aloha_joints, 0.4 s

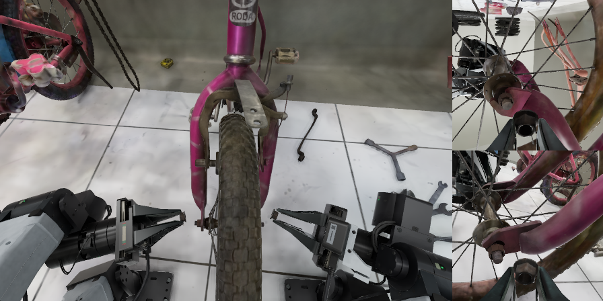R joints -18 36 21 -56 -86 -92, 134 -97 193, 33 94 -7, 89 -29 34, 18. L joints 22 57 27 -92 83 -59, 124 99 195, 30 -95 -10, 95 31 -4, 18. Camera 57 -5 564, 50 4 -86, 4 -100 -2
[0.377, 1.003, 0.465, -1.614, 1.452, -1.024, 0.18, -0.312, 0.632, 0.369, -0.986, -1.495, -1.598, 0.18]

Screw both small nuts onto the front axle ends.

[0.239, 1.103, 0.478, -1.593, 1.451, -1.026, 0.12, -0.312, 0.806, 0.403, -1.223, -1.490, -1.769, 0.12]
